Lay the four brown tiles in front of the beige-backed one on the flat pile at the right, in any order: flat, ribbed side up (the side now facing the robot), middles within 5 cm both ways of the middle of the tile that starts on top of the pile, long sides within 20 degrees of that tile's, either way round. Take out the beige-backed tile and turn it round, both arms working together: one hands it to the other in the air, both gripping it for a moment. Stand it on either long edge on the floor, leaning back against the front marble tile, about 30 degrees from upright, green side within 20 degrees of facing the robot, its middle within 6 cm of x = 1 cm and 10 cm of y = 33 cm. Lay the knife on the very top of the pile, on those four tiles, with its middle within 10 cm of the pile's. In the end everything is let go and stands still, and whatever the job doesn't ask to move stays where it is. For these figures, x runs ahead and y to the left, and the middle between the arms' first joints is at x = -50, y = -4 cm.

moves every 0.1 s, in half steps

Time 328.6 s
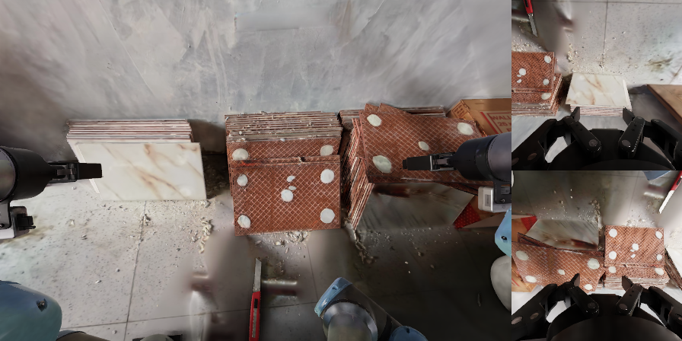C560 R600613322495588548401500489088 L415608308495586550400500490087

R492504499498494499500 L510510502501506498500
R484506498497488497500 L518522504502512494500
R463516495494472493500 L541548509504526489500
R450522492491462490500 L558568511506536483500
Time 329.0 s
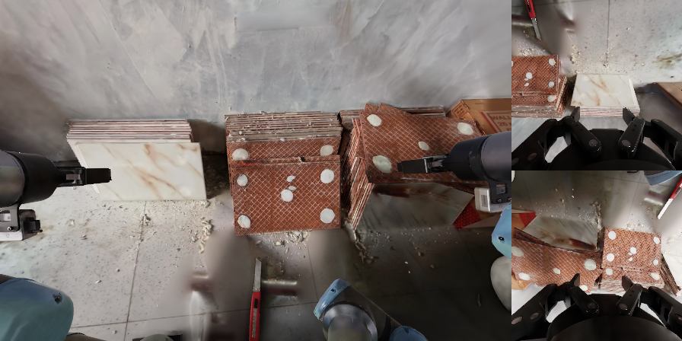C560 R596615321492589545402502479088 L420614309504586551400504500087

R431530490488448487493 L584594514508550477500
R424534487485442484493 L594606518510558474500
R418534487485436484489 L602618518510564472494
R418536487485436484495 L602618518510564472494
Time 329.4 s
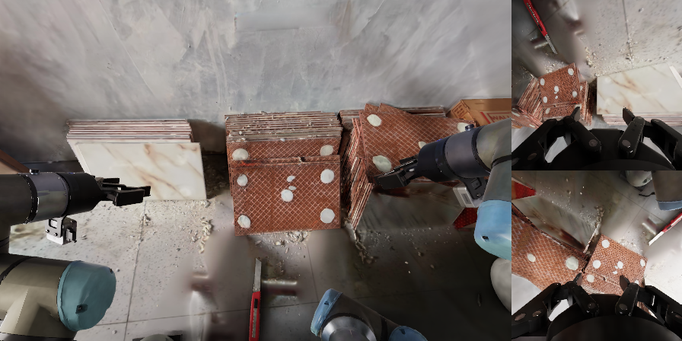C560 R582621319487594532417507445079 L437633312536579549409519536084

R418534487485436484492 L602618518511564470492
R418536487485438484500 L602618518511564470500
R418534487485438484493 L599620520510562472500
R418536487485438484500 L601620520510562472500
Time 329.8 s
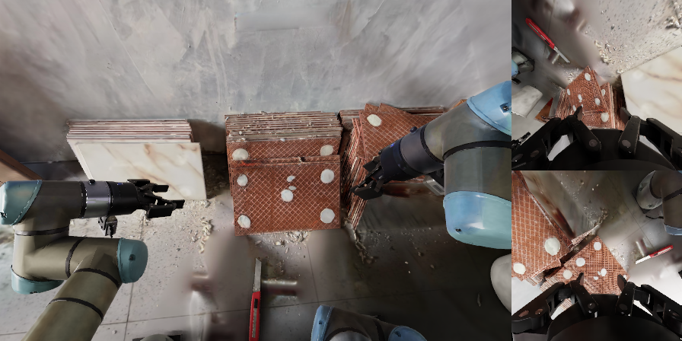C560 R567627317487598518445508417071 L455654316566567534435530570079

R418536487485436484493 L598618528510558474500
R418536487485436484500 L599618532510556474500
R418536487485436484492 L596616540510552478500
R419534487485436484500 L593614547510550478500
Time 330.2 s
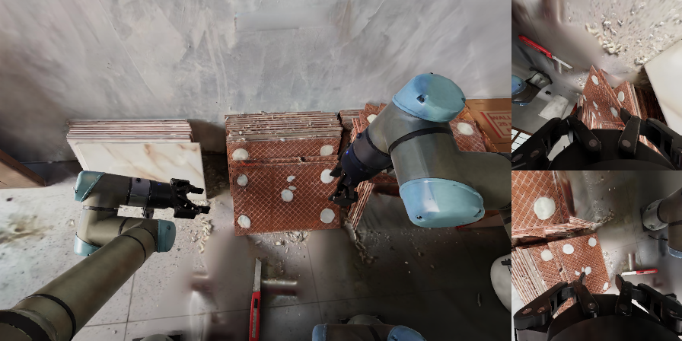C560 R552634314493600504483502401064 L473676322584554511468533589079

R428532488486442486493 L581600545507542481500
R435528491488450487500 L570588541506534483500
R453520493493466491500 L547560528503524491500
R468512495494476493500 L533542521503516492500
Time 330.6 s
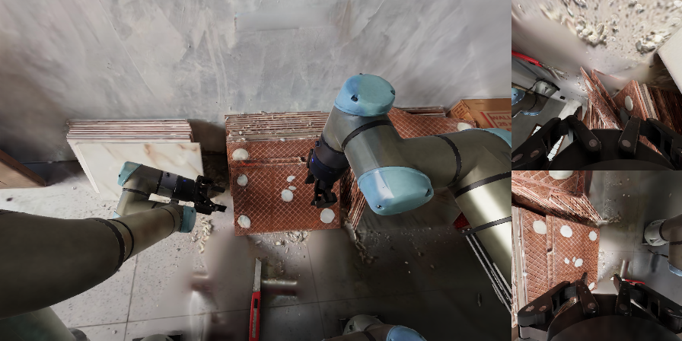C560 R542639312500600496511496401059 L484690328589546495489531594079

R486504497496488499500 L514518509501508496500
R494502500 L508508503
hold
hold
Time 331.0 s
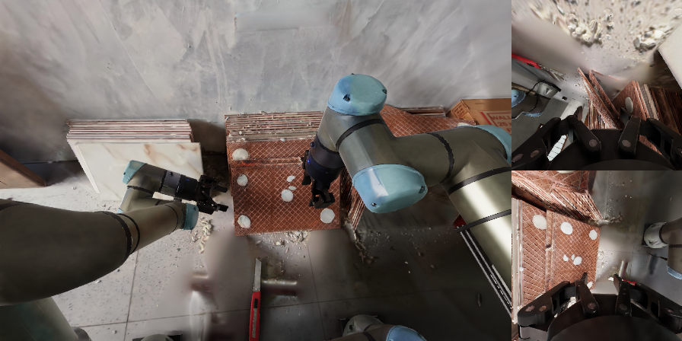C560 R541639312501600494515494401059 L485692329589544493492531595079

hold
L512504509
L522510515
L533514521
L534514519
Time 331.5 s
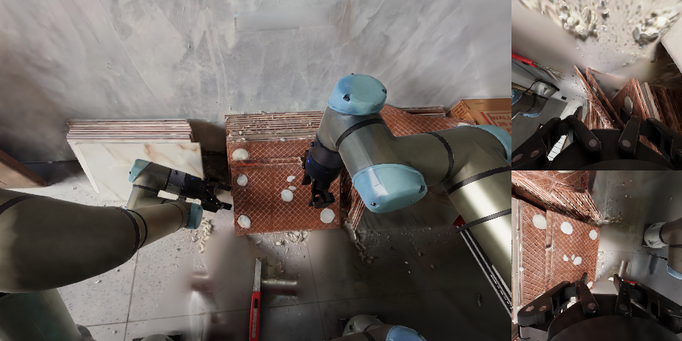C560 R541639312501600494515494401059 L489693331589544493492531595079

L534510517
L532508512
L527506508
L523504506
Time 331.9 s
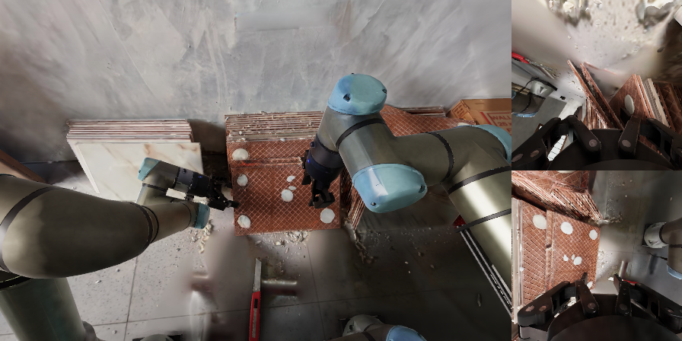C560 R541639312501600494515494401059 L495694333589544493492531595079

L513504505499500502460
L505502504499500502460
L499502502500500500460
L500498500501500498460
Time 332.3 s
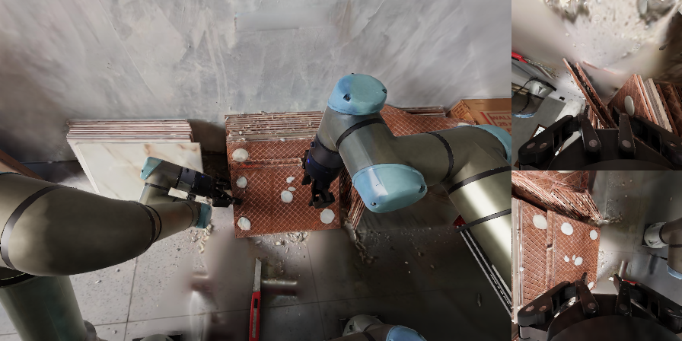C560 R541639312501600494515494401059 L496695334589545493492531595046

L500496500501500498460
L500500500500500500460
L499500502500500500460
L499500502500500500460
